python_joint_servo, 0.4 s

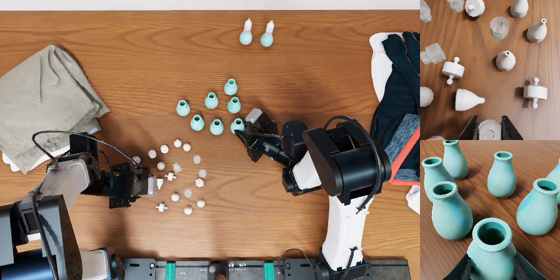R joints 15 125 30 70 -33 -12, 368 -56 23, 59 72 -36, 76 -65 -3, 26. L joints 12 89 33 -40 41 103, 198 177 42, 5 -65 -76, -100 -2 -5, 18. Camera 24 30 908, 33 -1 -94, 0 -100 1
right.servo_j([0.259, 2.177, 0.527, 1.215, -0.578, -0.206])
right.gripper.move(0.026)
left.servo_j([0.202, 1.552, 0.575, -0.706, 0.709, 1.804])
left.gripper.move(0.018)

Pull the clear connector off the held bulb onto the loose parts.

right.servo_j([0.262, 2.177, 0.527, 1.221, -0.570, -0.201])
right.gripper.move(0.016)
left.servo_j([0.201, 1.583, 0.543, -0.690, 0.691, 1.801])
left.gripper.move(0.004)
